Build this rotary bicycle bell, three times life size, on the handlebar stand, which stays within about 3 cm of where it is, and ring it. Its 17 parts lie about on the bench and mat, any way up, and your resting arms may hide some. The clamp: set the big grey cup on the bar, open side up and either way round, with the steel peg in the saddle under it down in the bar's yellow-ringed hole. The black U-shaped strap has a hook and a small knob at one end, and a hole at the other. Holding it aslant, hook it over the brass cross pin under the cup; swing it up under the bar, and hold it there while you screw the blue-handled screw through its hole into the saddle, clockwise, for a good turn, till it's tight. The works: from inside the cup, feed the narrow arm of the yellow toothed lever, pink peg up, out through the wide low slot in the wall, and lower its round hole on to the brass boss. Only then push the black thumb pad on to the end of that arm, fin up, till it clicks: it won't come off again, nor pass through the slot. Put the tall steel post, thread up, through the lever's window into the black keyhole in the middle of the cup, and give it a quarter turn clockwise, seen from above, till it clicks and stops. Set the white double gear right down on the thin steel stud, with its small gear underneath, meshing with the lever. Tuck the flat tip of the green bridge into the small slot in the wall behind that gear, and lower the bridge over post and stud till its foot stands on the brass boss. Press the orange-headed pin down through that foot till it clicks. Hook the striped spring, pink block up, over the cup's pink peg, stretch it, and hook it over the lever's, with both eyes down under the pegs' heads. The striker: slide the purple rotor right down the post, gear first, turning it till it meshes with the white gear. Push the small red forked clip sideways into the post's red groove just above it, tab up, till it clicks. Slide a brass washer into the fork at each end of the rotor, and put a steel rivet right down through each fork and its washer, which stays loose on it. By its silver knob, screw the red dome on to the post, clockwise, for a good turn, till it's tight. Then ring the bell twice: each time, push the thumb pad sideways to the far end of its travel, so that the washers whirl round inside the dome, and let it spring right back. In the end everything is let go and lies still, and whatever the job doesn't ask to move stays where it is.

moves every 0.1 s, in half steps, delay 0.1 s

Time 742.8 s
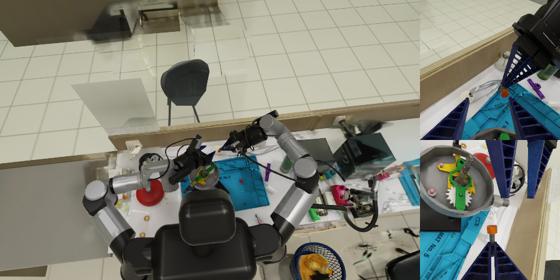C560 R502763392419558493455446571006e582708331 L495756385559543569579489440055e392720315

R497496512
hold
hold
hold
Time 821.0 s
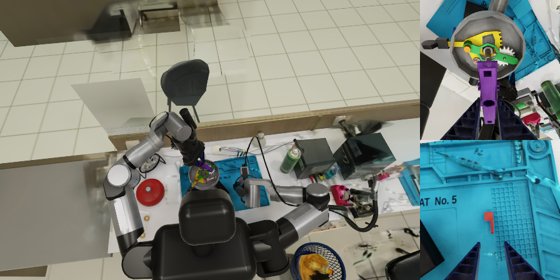C560 R538822362495586550600501509033e599733313 L485755361525596489551496586024e420698325

L498516503499498504490
L497516505e506494499
L498516503498498503490e507492500
L495508504
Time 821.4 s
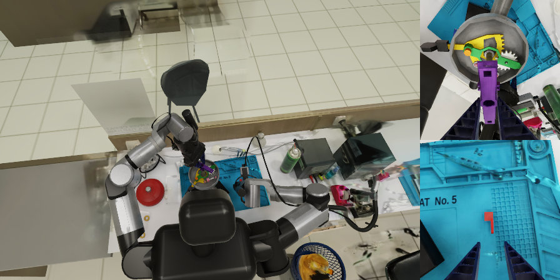C560 R538822362495586550600501509033e599733313 L484758361523597488550499586024e421698326

L499504502
hold
hold
L503506499
L504510501
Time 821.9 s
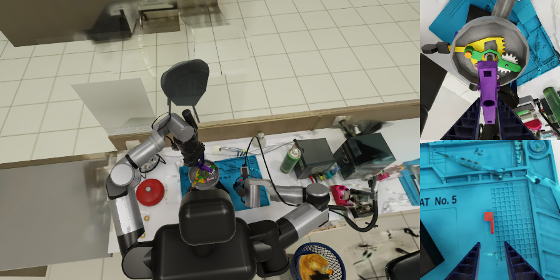C560 R538822362495586550600501509033e599733313 L484758362523597488550499587024e421698326

L506514499
L503510499
L500506500
L497504501
